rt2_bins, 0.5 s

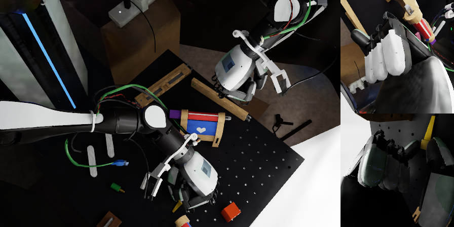R 556 -57 11, 4 -13 -99, -98 -21 -1, 10, tips 38 89 68, 39 54 72, 23 75 4, 40 72 -8, 55 70 -19. L 506 246 110, 17 34 -93, -38 -84 -38, 22, tips 18 -97 81, 18 -47 81, 14 -73 18, 31 -73 7, 48 -74 -3. Camera 647 -201 913, -28 30 -91, 73 68 0

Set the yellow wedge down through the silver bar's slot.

0 128 137 154 144 129 134 255 128 128 128 128 128 128 128 128 128 128 128 128 128 128 128 128 128 128 128 128 128 183 128 128 128 128 128 128 128 128 128 128 128 128 128 128 128
